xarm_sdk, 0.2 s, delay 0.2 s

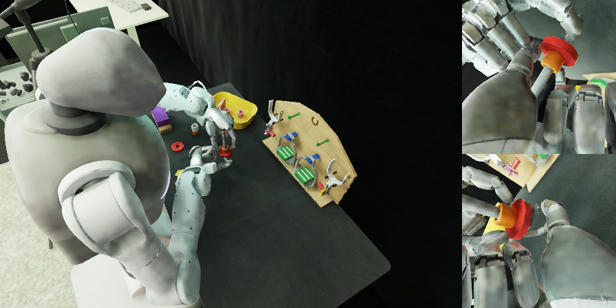R 407 38 98, 100 1 -7, 0 -100 -9, 64, tips -57 -60 202, -56 -139 201, -27 -79 96, -7 -82 91, 12 -87 82. L 410 45 125, -24 -55 -80, 89 -45 4, 39, tips -53 71 196, -52 119 196, -26 79 97, -7 82 92, 11 86 82. Camera 86 -554 926, 32 54 -78, 86 -51 0
right.set_servo_cartesian([407.0, 37.9, 98.4, -128.8, -83.5, -50.9])
right.set_gripper_position(575)
right.move_thumb(-57.5, -60.0, 201.7)
right.move_index(-56.4, -138.7, 201.2)
right.move_middle(-27.1, -78.7, 95.9)
right.move_ring(-6.7, -81.8, 91.4)
right.move_little(12.4, -87.0, 82.2)
left.set_servo_cartesian([410.2, 44.5, 125.2, 177.1, 36.7, 61.7])
left.set_gripper_position(345)
left.move_thumb(-53.1, 70.6, 196.1)
left.move_index(-51.9, 118.8, 196.0)
left.move_middle(-26.5, 78.7, 96.6)
left.move_ring(-7.0, 81.6, 91.8)
left.move_little(11.4, 86.0, 82.2)

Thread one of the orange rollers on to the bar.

right.set_servo_cartesian([406.9, 37.9, 98.3, -129.1, -83.5, -50.5])
right.set_gripper_position(191)
right.move_thumb(-57.7, -59.4, 201.7)
right.move_index(-56.1, -138.1, 201.2)
left.set_servo_cartesian([412.2, 49.2, 143.0, 177.0, 36.7, 61.9])
left.set_gripper_position(500)
left.move_thumb(-56.1, 64.2, 197.0)
left.move_index(-54.8, 126.7, 197.3)
left.move_middle(-26.4, 78.6, 96.7)
left.move_little(11.3, 86.1, 82.1)
